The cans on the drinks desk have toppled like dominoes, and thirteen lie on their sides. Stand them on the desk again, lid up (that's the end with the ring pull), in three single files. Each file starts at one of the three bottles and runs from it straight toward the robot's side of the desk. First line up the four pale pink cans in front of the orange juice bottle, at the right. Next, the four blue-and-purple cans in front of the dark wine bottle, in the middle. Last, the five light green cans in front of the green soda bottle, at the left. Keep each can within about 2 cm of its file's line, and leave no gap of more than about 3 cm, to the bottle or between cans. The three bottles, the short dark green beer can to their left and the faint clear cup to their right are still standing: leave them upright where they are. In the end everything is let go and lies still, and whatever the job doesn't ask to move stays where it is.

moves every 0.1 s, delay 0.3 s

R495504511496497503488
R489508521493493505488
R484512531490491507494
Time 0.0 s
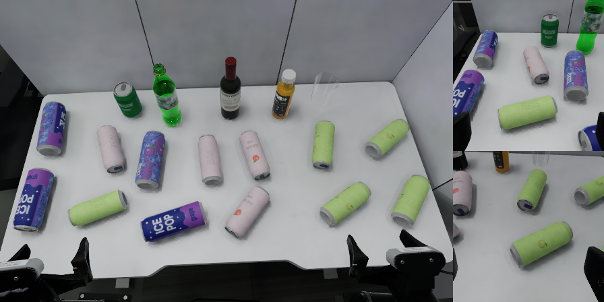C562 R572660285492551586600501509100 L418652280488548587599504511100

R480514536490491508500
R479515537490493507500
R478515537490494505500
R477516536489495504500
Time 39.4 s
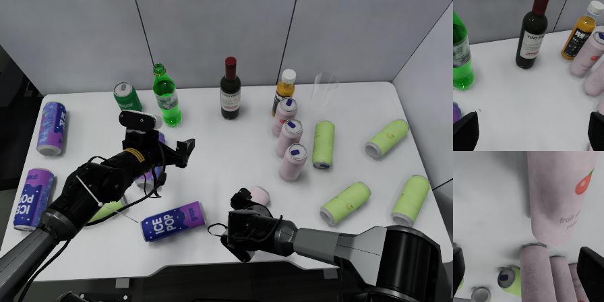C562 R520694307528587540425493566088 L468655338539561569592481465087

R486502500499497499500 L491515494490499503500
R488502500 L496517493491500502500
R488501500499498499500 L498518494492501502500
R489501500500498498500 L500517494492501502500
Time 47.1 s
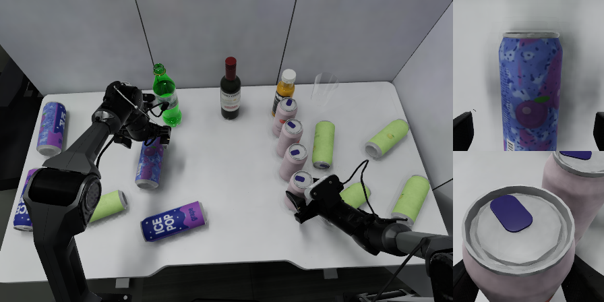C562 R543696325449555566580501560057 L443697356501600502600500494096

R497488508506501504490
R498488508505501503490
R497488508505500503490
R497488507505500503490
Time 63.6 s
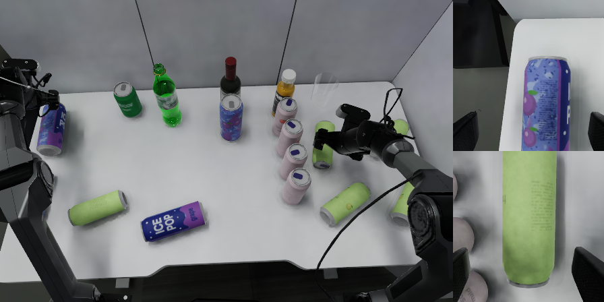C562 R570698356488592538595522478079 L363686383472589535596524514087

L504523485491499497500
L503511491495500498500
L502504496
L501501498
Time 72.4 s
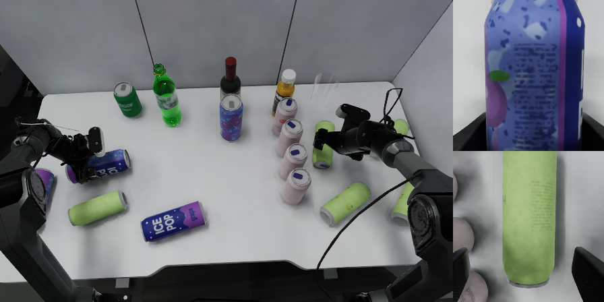C562 R570698356488592538595522478079 L405711345525597506526500403071

L494492499
L494487497
L493478496
L491472496498499501500
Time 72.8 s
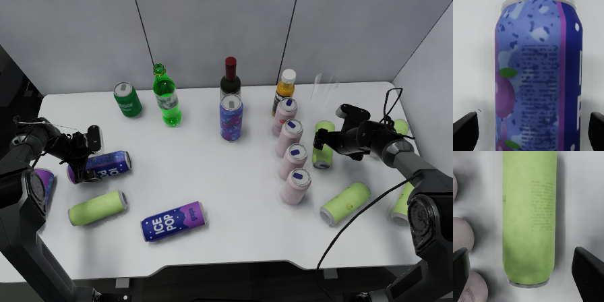C562 R570698356488592538595522478079 L404710346525597507526501403088

L497478498495498509508
L504486499493498517508
L512498501492498521505
L515504502492499521500
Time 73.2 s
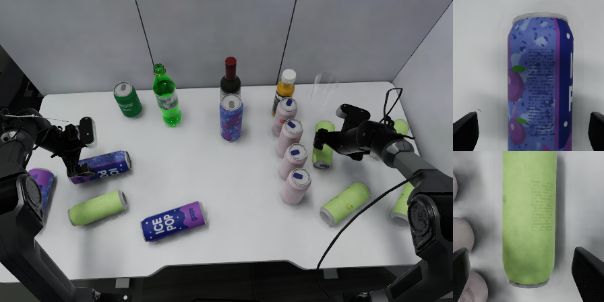C562 R570698356488592538595522478079 L403699347525596509526502403089

L512507502493499518500
L505507501495499513500
L503508501496499511500
L503509501496499510500
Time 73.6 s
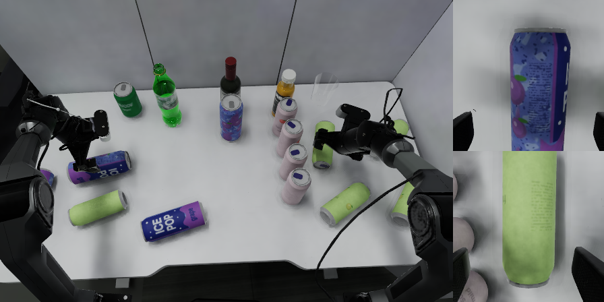C562 R570698356488592538595522478079 L408695348506600503526502404096

L504510501496499510500
L504511501496500511500
L503511501496500510500
L503512501496500510500
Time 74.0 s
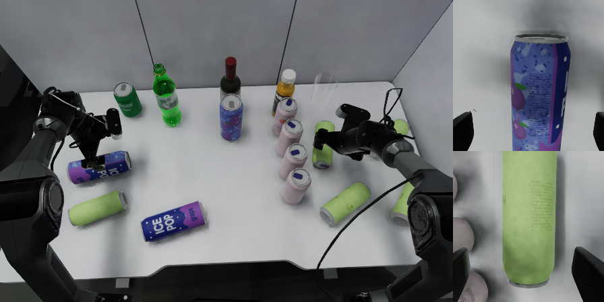C562 R570698356488592538595522478079 L411693349494600501527502404096

L501513501496499508500
L499514500496499506500
L497514500496500504500
L496513500497500503500
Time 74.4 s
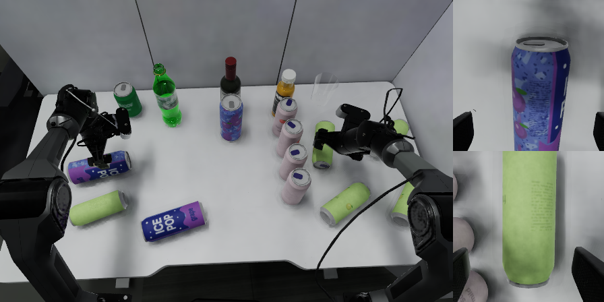C562 R570698356488592538595522478079 L414693349487599500527503404096

L496513500497500503500
L496513499497500503500
L497511500498501502500
L498507500
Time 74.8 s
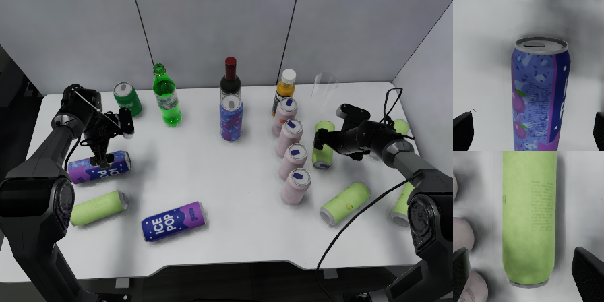C562 R570698356488592538595522478079 L414693350485599499527503404096

L499503501
hold
hold
hold
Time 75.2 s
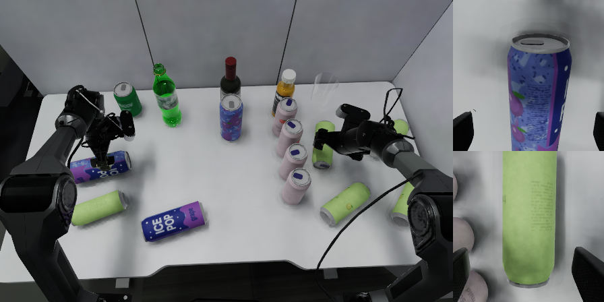C562 R570698356488592538595522478079 L413696349483598496527501404096

L501511498499501500500
L502521496
L501531495498501500500
L499536496
L498532498
L497526499
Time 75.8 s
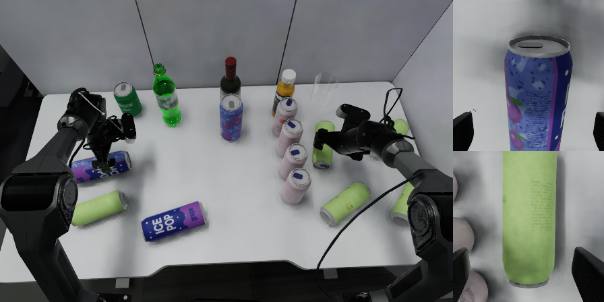C562 R570698356488592538595522478079 L413700349483598496526500403096

L497519500
L497515500
L497511499
L498509498
